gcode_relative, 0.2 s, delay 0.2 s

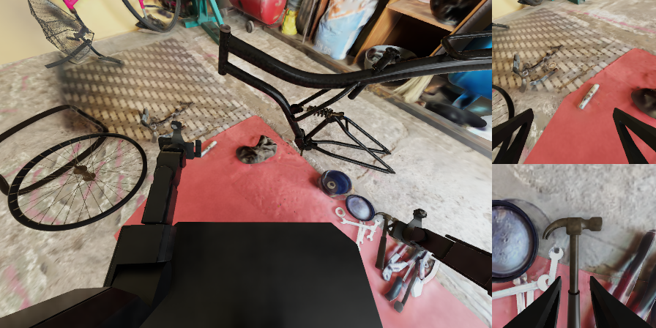R 302 -598 55, 30 -17 -94, -52 -86 -1, 35. L 611 275 264, 85 10 -51, 2 -99 -16, 99. Base. Camera 219 26 770, 49 0 -87, 0 -100 0

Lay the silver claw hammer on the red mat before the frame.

T1 G91 G1 X-1.8 Y-3.6 Z-8.3 A-0.2 B0.2 C-0.4 S35.4
